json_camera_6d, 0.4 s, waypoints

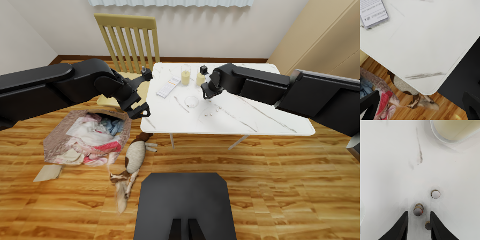R 136 -121 576, -13 28 95, 87 -43 25, 25. L -146 -56 434, 28 30 91, 57 71 -41, 99. Base. Camera 468, 0 -50 -87
{"right": {"position": [0.136, -0.121, 0.576], "rotation": [-0.479, -0.858, 0.183, 0.868, -0.432, 0.245], "gripper": 0.025}, "left": {"position": [-0.146, -0.056, 0.434], "rotation": [0.773, -0.634, -0.029, 0.569, 0.712, -0.411], "gripper": 0.099}, "base": [0.000, 0.000, 0.000]}

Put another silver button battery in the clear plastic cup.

{"right": {"position": [0.132, -0.117, 0.582], "rotation": [-0.485, -0.857, 0.174, 0.864, -0.438, 0.249], "gripper": 0.026}, "left": {"position": [-0.146, -0.056, 0.434], "rotation": [0.772, -0.634, -0.029, 0.569, 0.712, -0.411], "gripper": 0.099}, "base": [0.000, 0.000, 0.000]}
